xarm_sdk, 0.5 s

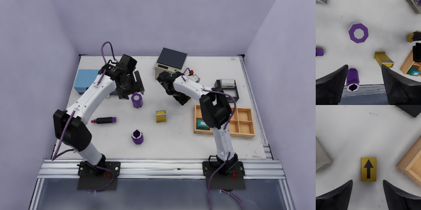R 384 -124 53, 39 -54 -75, -82 -57 -1, 67. L 322 131 183, 38 -12 -92, 24 -94 22, 72. Camera -150 10 957, 47 1 -88, 0 -100 -1
right.set_servo_cartesian([384.5, -123.6, 53.5, -179.0, -41.4, -55.8])
right.set_gripper_position(660)
left.set_servo_cartesian([321.7, 130.6, 183.1, 166.5, -19.3, 19.1])
left.set_gripper_position(713)

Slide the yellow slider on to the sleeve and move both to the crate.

right.set_servo_cartesian([388.7, -129.9, 43.9, -180.5, -44.4, -55.2])
right.set_gripper_position(656)
left.set_servo_cartesian([322.0, 130.4, 181.0, 166.8, -19.0, 19.0])
left.set_gripper_position(719)
